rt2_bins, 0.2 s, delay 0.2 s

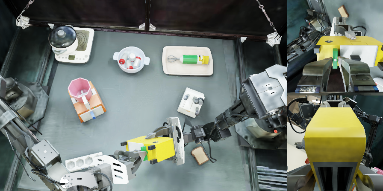R -154 -44 168, -34 91 25, 88 21 42, 48. L -189 -21 233, 42 -74 -53, 19 64 -74, 9. Camera -305 -25 877, 41 1 -91, 7 -100 2

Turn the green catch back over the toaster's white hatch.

0 129 128 128 128 128 127 239 128 128 128 100 190 166 239
